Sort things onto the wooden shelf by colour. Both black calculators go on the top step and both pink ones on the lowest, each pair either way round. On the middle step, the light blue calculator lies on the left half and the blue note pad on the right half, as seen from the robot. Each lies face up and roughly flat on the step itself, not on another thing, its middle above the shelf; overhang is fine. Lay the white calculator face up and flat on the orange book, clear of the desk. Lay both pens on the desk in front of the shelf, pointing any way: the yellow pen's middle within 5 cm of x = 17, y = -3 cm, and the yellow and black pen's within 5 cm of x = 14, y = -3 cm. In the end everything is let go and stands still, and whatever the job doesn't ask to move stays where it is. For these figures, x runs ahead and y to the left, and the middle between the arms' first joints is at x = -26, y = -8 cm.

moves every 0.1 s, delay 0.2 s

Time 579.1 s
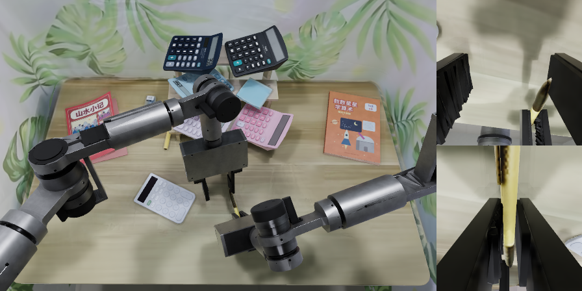C563 R513690296485589542404497472009e587607294 L501688311508593465596502528056e437609297

R502501497 L498500504
R502501497 L498500503
R503502496 L497500503
R502502496 L497500504
R502502497 L498500504
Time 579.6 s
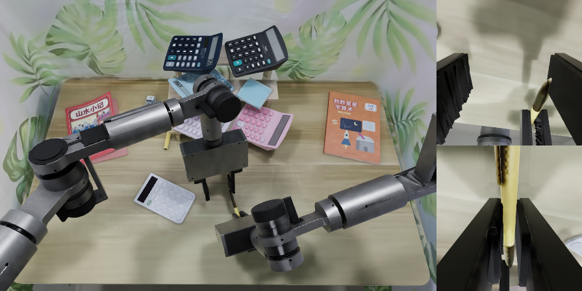C563 R513690296485589542404497472009e587607294 L501688311508593465596502528056e437609297

R502502497 L498500504
R502502496 L498500504
R502502496 L498500503
R502502497 L497500503
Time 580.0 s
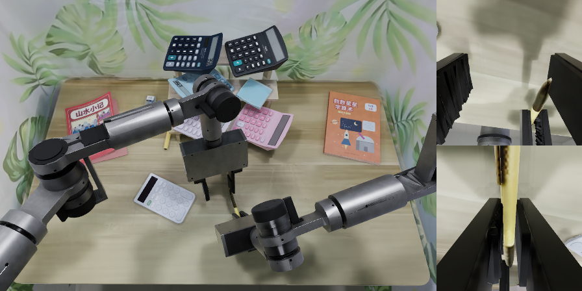C563 R513690296485589542404497472009e587607294 L501688311508593465596502528056e437609297

R502502496 L497500504
R502502496 L498500504
R503501497 L498500504
R503502496 L498500503
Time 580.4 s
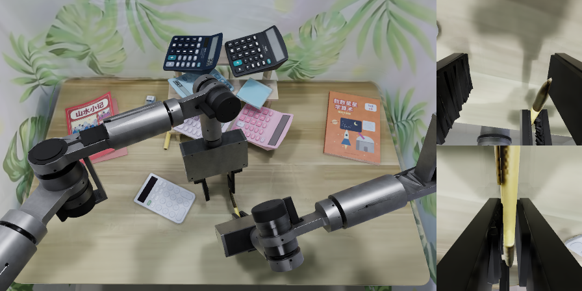C563 R513690296485589542404497472009e587607294 L501688311508593465596502528056e437609297

R502502496 L498500503
R502501497 L497500504
R502502497 L497500504
R502502496 L498500503
R502502496 L498500504
R503502497 L497500504
R503502497 L497500503
R502502496e496501498 L498500504
R502502496e495501498 L498500504
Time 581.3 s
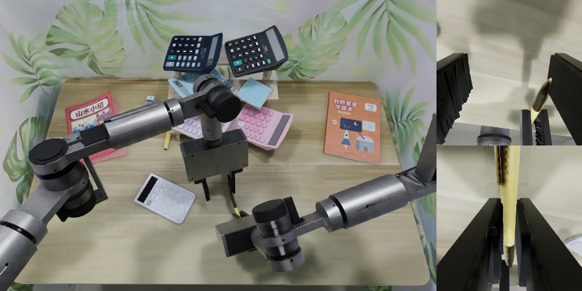C563 R513690296485589542404497472009e587607294 L501688311509593465596502528056e437609297

R503502496 L498500503
R502502496 L497501504
R502502497e496501497 L497500504
R503502497 L498500503
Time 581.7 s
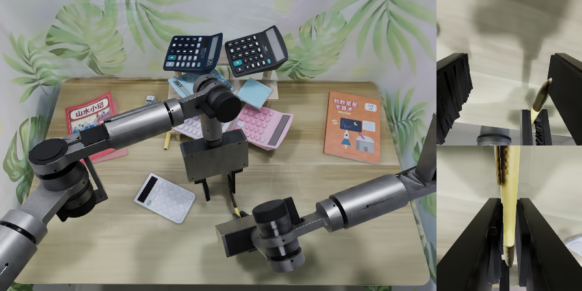C563 R514690296485589542404497472009e587607294 L501688311509593465596501528056e437609297

R503502496e496502497 L498500504
R502502496e496502497 L497500504
R502502496e495502497 L497500503
R502502496 L497500504
R503502497 L498500504
R503502497 L498500504
R502502496e495501497 L497500504
R502502496e495502497 L497501503
